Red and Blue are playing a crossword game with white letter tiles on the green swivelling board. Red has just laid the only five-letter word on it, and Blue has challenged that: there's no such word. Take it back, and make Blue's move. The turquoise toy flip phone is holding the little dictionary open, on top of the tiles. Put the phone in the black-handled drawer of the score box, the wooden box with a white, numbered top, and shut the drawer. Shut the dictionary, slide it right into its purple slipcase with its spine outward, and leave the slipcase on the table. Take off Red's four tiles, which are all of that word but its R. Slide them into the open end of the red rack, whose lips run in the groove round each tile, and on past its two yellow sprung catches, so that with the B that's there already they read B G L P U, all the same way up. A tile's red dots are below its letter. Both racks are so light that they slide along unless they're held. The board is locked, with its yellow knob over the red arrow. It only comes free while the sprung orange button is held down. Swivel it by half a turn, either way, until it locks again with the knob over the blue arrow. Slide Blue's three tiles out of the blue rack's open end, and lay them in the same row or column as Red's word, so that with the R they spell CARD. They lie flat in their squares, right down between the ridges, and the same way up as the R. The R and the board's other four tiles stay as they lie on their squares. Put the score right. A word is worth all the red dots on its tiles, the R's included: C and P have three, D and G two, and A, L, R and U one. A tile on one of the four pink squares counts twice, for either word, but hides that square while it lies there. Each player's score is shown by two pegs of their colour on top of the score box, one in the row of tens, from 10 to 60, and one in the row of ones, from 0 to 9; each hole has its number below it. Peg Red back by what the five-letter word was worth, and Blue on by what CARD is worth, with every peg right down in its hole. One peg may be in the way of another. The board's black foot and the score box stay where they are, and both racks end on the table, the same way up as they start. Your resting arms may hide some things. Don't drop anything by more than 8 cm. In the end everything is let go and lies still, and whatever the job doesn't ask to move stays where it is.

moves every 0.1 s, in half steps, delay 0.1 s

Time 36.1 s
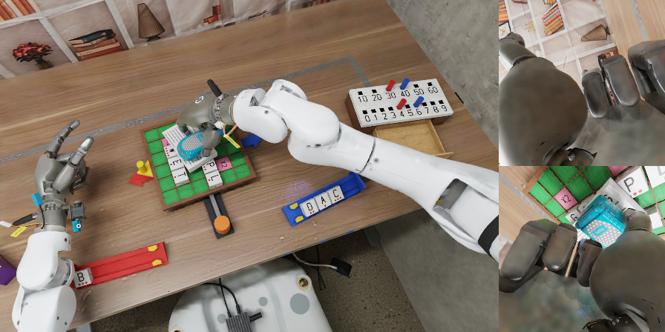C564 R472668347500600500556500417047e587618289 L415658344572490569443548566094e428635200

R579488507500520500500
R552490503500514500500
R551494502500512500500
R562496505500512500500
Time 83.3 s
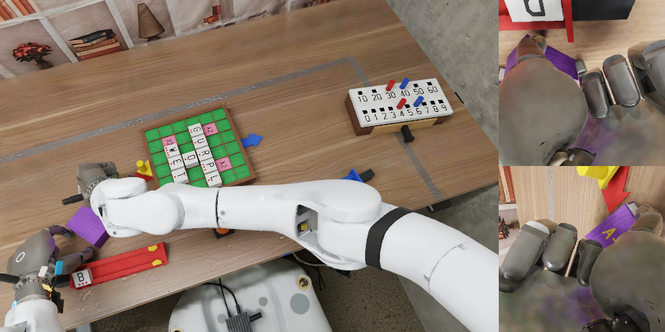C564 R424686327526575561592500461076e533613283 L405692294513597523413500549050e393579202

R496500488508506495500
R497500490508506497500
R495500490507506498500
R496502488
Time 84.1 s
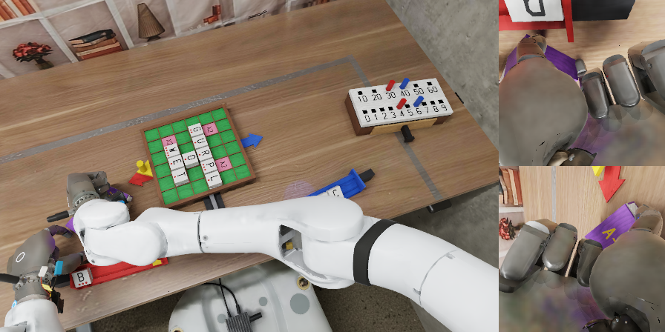C564 R421686322531570564590501456076e528614278 L405692294513597523413500549050e393579202

R490494505
R491492507
R492492505
R497496501497504501500
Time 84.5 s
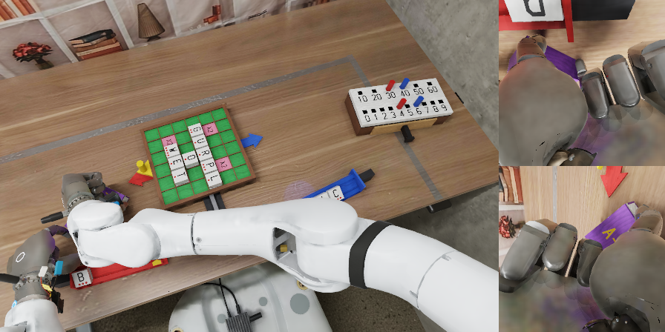C564 R420685322531570564590501456076e526613276 L405692294513597523413500549050e393579202

R501500496495506502500
R502502494492506503500
R501504492492506503500
R500504496494508504500
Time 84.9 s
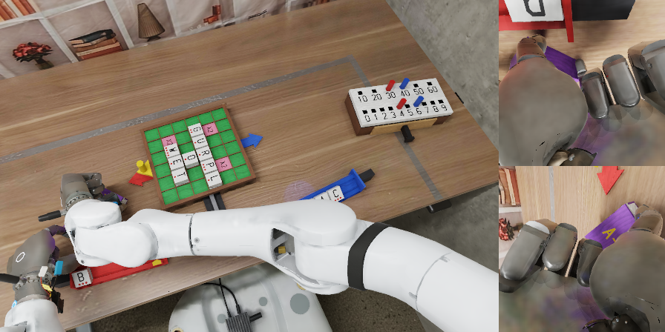C564 R419685321531573561589501454076e525613276 L405692294513597523413500549050e393579202

R500504494495508502500
R499504491493506502500
R500504494492506503500
R501502498497504503521
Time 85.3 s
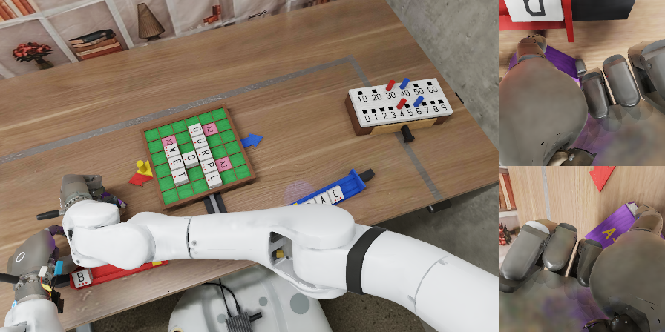C564 R419686319532576556586500450076e524613275 L405692294513597523413500549050e393579202

R502502501500502500521
R501502503500502500512
hold
hold
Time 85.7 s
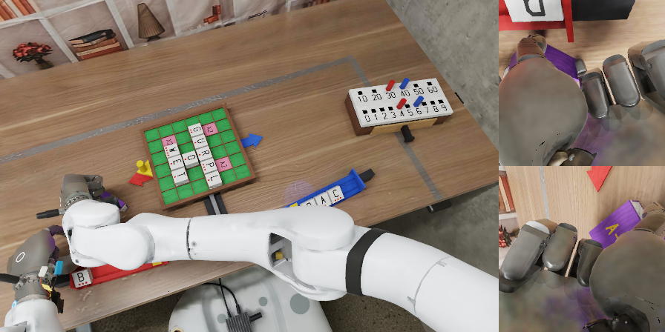C564 R419686319533577555586501448092e525613274 L405692294513597523413500549050e393579202

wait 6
R512496524
R525490546
R526490555496498509477
R514490542495496519477
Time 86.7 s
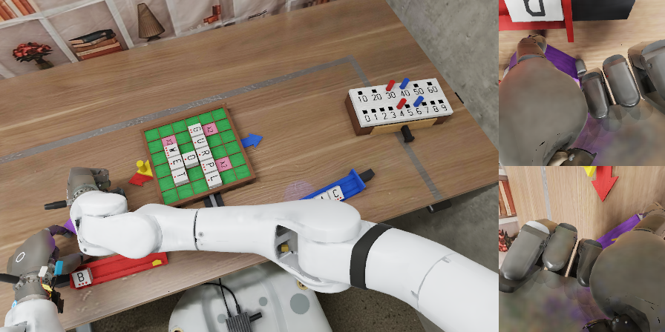C564 R422686324532578555586501449086e528614277 L405692294513597523413500549050e393579202

R502496522492494527490
R495502509488492530500
R492502505488494532500
R495502509488494530500
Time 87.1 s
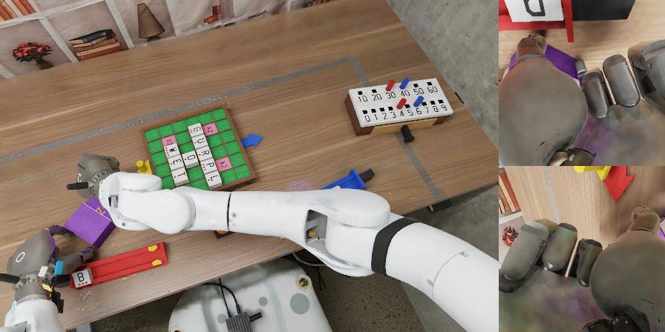C564 R421685328514585551587515452069e539618282 L405692294513597523413500549050e393579202

R493504506488494530500
R495504509488494530500
R495506509488494530500
R496506509490494531500
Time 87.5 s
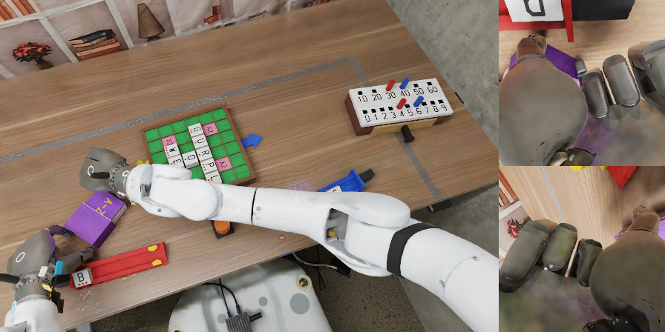C564 R419684330492589544584530455069e546622283 L405692294513597523413500549050e393579202

R498510512488494530500
R498512512489494528500
R496510505492498521500
R493508495492498514500
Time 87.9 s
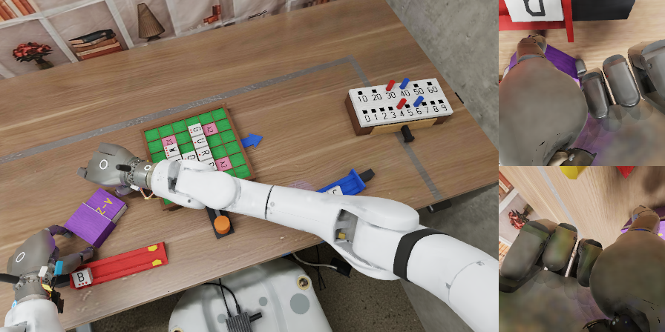C564 R417685331471588537578544456069e550625282 L405692294513597523413500549050e393579202

R488504480495498507500
R486502480
R486500475
R484500470
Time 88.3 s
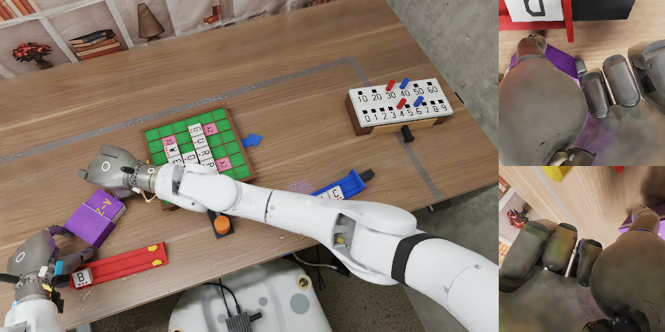C564 R415685329467588535576547455069e549626280 L405692294513597523413500549050e393579202

R486502471
R484502468
R483502466
R484502468
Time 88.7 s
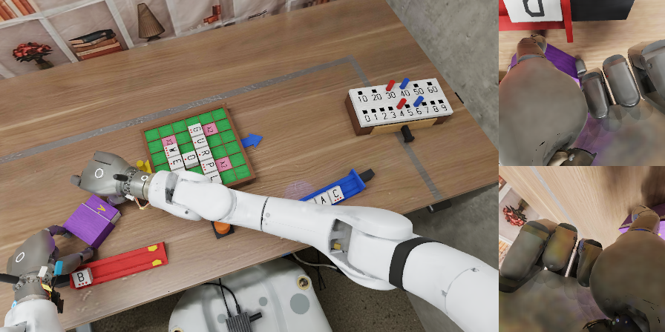C564 R412685325467587535576547455069e548627279 L405692293513597523413500549050e393579202

R487502473
R488502476
R489502479
R491502479
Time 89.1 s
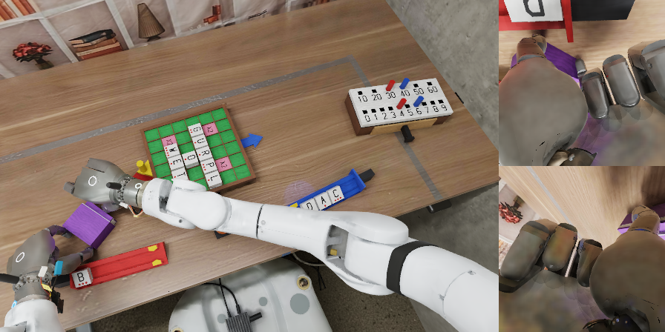C564 R410685321467588535576547455069e546627277 L405692293513597523413500549050e393579202

R491502479
R491502479
R492502482
R495502485
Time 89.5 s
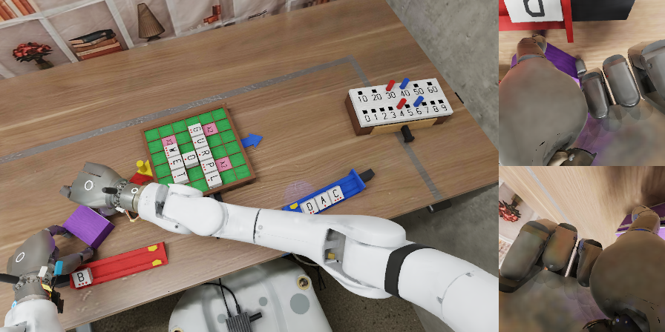C564 R409685319467587535576547455069e546628276 L405692293513597523413500549050e393579202

R495502485
R495502485
R495502485
R495502485
R495502485
R496502488
R496502488
R496502488
R496502488
R496502488
R496502488
R496502488
R501486503 L492480493
R507472520 L482460485498502499500
R510432530 L485428494499504502500
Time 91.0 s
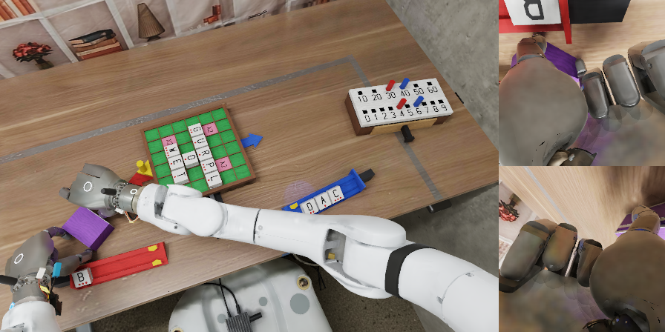C564 R409685318467588534577546456069e546627277 L404690292514597521414501550050e393578199

R512400535500502500500 L489410500501506503500
R521398519496500499460 L510424525500512504485
R537414510495500496460 L519446540498516506485
R543436510495502496460 L526462544498518506494
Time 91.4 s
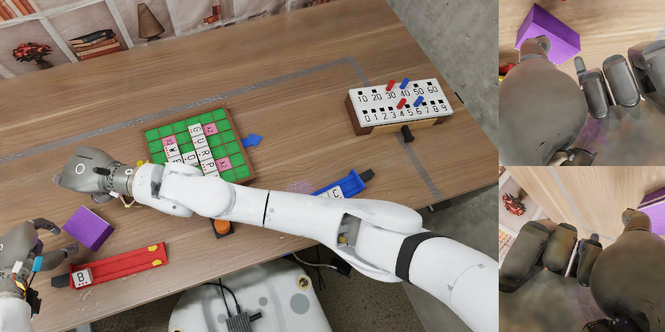C564 R412670320469590531578543455036e552626282 L405677294513597519418500557037e393573190

R553458501495500496474 L526474544498518506500e493466551
R568480492494500493490 L528484545495520507500e494462566
R578496492493502491500 L528486550497522507500
R549494495495502496500 L516492532498512506500
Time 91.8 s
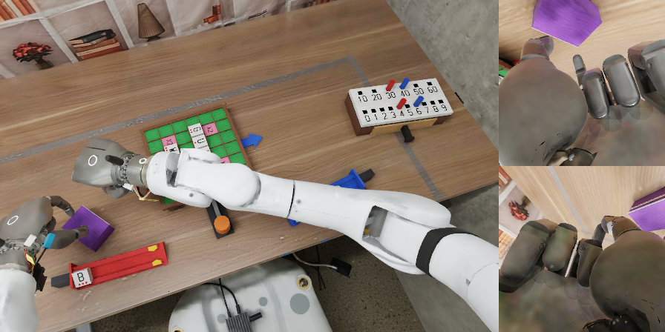C564 R424664318474593527580537453000e562626284 L412673303512598515427499568034e392568199

R548492497495500496500 L517494534496512505500
R564496495492500493500 L525494542495518507500
R576498497493502491500 L531488553497522507500
R576494493492502493500 L530488555495522507500e510476562
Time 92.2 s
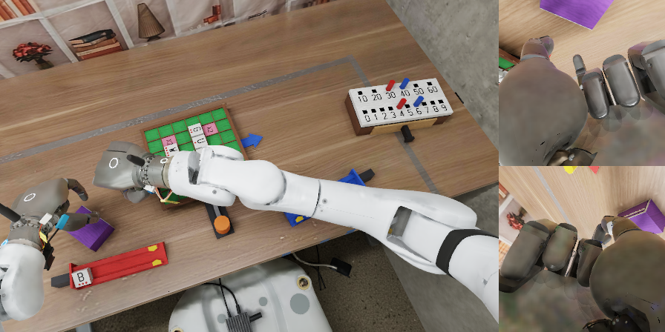C564 R435664315478595522582530452000e572626284 L417671310510599511435498576034e392564208

R575494490492500493500 L529488557495522507500e513476561
R573496494492500493500 L527486558497520507500
R573496494493500491500 L528486556497520507500
R576496493493500491500 L529488557497522507500
